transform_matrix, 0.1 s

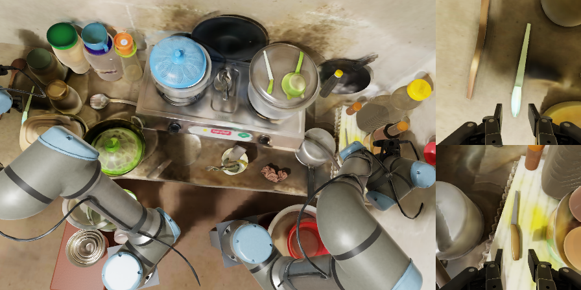R 214 -720 101, 42 -4 -91, -11 -99 0, 37. L 635 535 77, 0 -1 -100, -12 -99 1, 38. Camera 76 9 1203, 25 -16 -96, -21 -97 11
right matrix: 0.900 -0.107 0.422 0.214 -0.099 -0.994 -0.043 -0.720 0.424 -0.003 -0.906 0.101; gripper: 0.037
left matrix: 0.993 -0.118 0.001 0.635 -0.118 -0.993 -0.008 0.535 0.002 0.008 -1.000 0.077; gripper: 0.038

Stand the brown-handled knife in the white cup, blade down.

right matrix: 0.910 -0.083 0.406 0.216 -0.062 -0.996 -0.064 -0.719 0.410 0.033 -0.911 0.089; gripper: 0.042
left matrix: 0.993 -0.118 0.002 0.635 -0.118 -0.993 -0.007 0.535 0.003 0.007 -1.000 0.077
